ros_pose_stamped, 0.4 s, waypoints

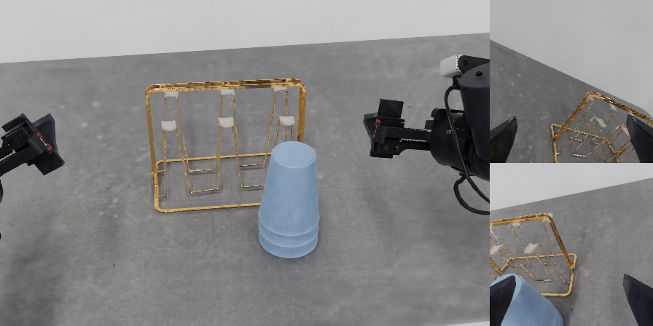R 220 -189 206, 90 25 -35, 15 -95 -28, 88. L 217 249 225, 96 -28 -8, -20 -82 54, 88. Camera -340 74 598, 79 -11 -61, -13 -99 0
right_pose: {position: {x: 0.2199, y: -0.1887, z: 0.2056}, orientation: {x: -0.821, y: 0.013, z: -0.547, w: 0.161}}
right_gripper: {position: 0.0878}
left_pose: {position: {x: 0.2174, y: 0.2486, z: 0.2246}, orientation: {x: 0.726, y: 0.104, z: 0.619, w: 0.282}}
left_gripper: {position: 0.0878}

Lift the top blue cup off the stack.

right_pose: {position: {x: 0.2174, y: -0.0964, z: 0.1724}, orientation: {x: -0.925, y: -0.009, z: -0.380, w: 0.026}}
